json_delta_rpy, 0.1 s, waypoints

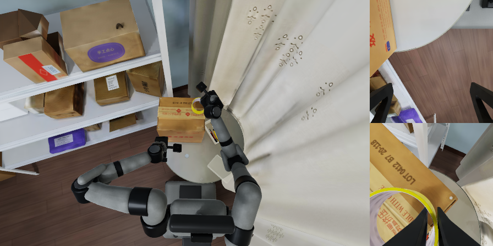R 587 -46 347, 44 38 -81, 69 -72 4, 11. L 303 176 265, 1 -1 -100, -100 1 -1, 89. Camera 75 49 1333, 35 0 -94, 1 -100 0

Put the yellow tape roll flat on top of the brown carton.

{"right": {"position": {"x": 6.9, "y": 46.6, "z": -22.6}, "rotation": {"roll": -1.8, "pitch": 4.6, "yaw": 3.6}, "grip": 0.00}, "left": {"position": {"x": 0.0, "y": 0.2, "z": 0.0}, "rotation": {"roll": 0.0, "pitch": 0.0, "yaw": 0.1}}}
